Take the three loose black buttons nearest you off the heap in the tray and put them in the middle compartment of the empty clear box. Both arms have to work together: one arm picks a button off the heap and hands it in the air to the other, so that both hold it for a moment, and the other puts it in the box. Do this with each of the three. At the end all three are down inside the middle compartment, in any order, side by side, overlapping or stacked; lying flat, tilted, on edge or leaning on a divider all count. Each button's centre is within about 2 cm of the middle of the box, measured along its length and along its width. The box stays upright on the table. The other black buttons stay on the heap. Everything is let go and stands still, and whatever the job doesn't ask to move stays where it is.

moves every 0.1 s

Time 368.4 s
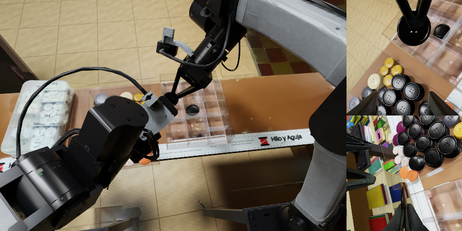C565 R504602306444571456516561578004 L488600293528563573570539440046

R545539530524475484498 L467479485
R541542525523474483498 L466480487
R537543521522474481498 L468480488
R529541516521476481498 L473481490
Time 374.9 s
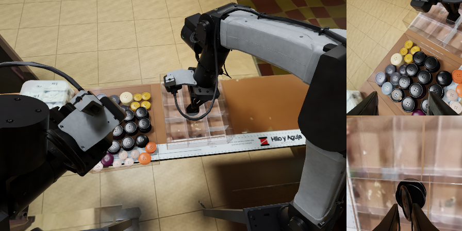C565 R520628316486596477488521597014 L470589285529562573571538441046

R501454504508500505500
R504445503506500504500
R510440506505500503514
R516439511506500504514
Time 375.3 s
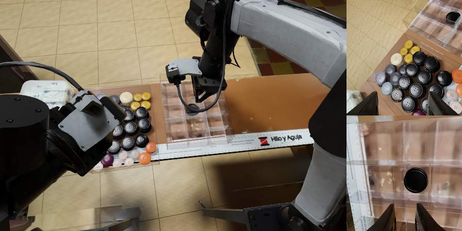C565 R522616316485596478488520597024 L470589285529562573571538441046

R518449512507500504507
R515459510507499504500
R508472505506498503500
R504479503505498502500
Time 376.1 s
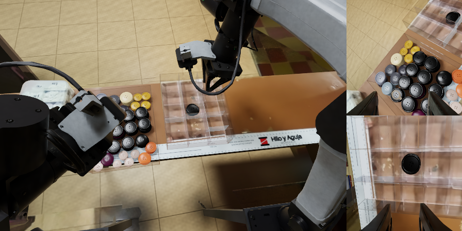C565 R526607319483597481487517598028 L470589285528562573571538441046

R502487501504500502500
R502490500503500501500
R501494500
hold
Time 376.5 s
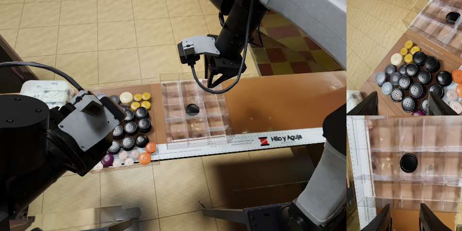C565 R526603319481597484487514598028 L470589285529562573571538441046

hold
R501502500
R501502500
R501502500
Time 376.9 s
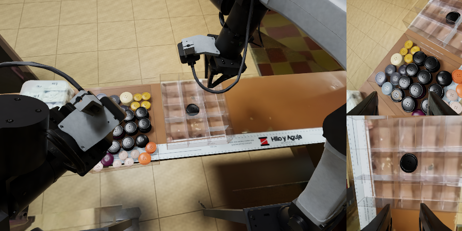C565 R526603319481597484487514598028 L470589285528562573571538441046

R500502500
R501502500
R501502500
R500502500
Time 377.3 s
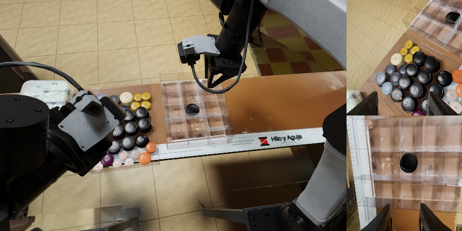C565 R526603319481597484487514598028 L470589285528562573571538441046

R500502500
R500502500
R500502500
R501502500
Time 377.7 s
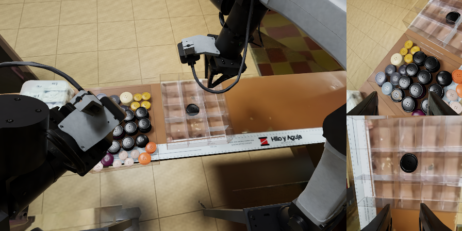C565 R526603319481597484487514598028 L470589285528562573571538441046

R500502500
R500502500
R500502500
done
